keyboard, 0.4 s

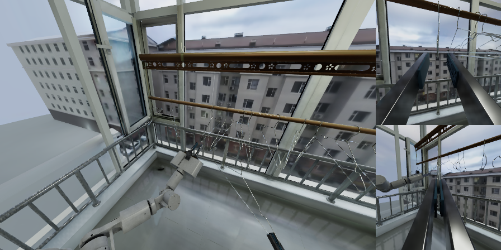R 293 533 176, -29 -32 90, 95 0 30, 2. L 68 455 584, 55 -34 76, 81 0 -59, 28. Base. Camera 508, 0 47 88, 100 0 0

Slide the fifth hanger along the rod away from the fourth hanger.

R> x2 L> d21 r21 w34 l1
